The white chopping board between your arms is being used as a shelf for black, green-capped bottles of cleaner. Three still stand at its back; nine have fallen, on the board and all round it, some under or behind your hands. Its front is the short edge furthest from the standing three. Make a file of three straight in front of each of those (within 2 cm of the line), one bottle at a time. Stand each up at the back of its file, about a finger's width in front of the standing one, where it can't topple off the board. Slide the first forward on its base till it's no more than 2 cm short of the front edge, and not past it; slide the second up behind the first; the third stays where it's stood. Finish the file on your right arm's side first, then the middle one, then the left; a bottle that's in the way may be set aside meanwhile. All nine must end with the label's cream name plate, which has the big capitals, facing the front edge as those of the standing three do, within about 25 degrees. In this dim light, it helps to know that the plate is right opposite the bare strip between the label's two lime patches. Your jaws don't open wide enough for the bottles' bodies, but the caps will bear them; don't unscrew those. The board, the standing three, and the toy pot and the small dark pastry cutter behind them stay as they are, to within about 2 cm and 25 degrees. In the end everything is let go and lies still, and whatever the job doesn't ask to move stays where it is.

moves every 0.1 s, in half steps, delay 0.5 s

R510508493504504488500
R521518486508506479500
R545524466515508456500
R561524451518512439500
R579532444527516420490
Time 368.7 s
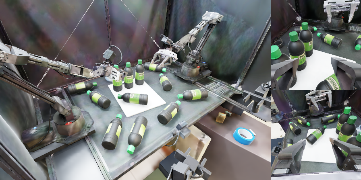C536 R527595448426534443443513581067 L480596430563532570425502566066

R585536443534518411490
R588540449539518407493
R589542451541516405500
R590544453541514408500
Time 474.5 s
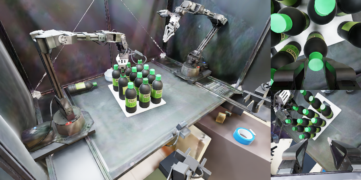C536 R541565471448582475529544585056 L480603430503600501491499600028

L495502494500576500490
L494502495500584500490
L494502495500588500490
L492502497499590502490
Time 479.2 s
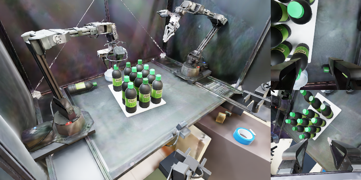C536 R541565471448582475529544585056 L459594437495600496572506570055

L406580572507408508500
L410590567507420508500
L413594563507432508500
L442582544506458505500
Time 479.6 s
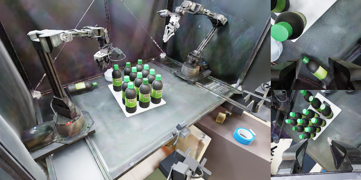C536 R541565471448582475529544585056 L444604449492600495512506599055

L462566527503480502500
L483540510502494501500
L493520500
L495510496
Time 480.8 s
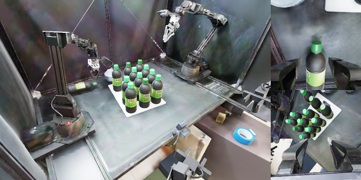C536 R541565471448582475529544585056 L423627465490599494453500588055

L498532499
L497566498
L494580498500498500495
L494576498500498500495
L495548496
L497520498
hold
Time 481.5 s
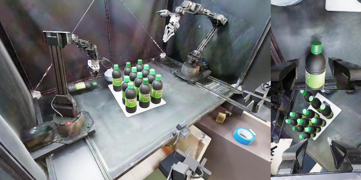C536 R541565471448582475529544585056 L423632464490599494453500588055

hold
L500500500500500500492
L500500500500500500492
L500500500500500500495
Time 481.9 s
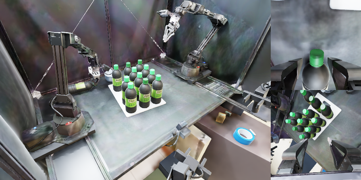C536 R541565471448582475529544585056 L422641464490599494452500588052

hold
hold
hold
L500500500500500500460
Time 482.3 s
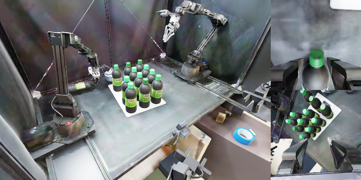C536 R541565471448582475529544585056 L422642464490599494452500588045

L500502500500500500460
L500500500500500500471
L500500500500500500472
L500500500500500500472
hold
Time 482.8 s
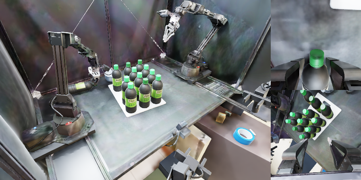C536 R541565471448582475529544585056 L422642464490599494452500588037

L503478502
L506460502
L511416508499500504490
L520376517501502506490
L515354514502502507490
L507348508502504507490
L477372490502504507490
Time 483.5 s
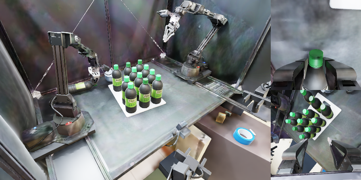C536 R541565471448582475529544585056 L422641463490599493452502588029

L448394476504502505490
L422422464505502504490
L403442455504500505490
L415456457
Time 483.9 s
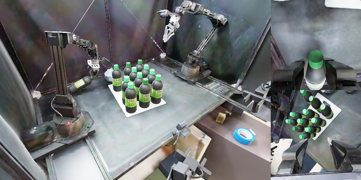C536 R541565471448582475529544585056 L422622464486598488451503587029

L433460463
L469440474506490499490
L494418481511480496490
L529416484520452490490
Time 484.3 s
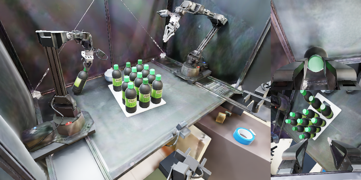C536 R541565471448582475529544585056 L413610459484598489452502588029

L551420485528426486490
L570438483528414486490
L579454481522412487490
L589470474516412489490
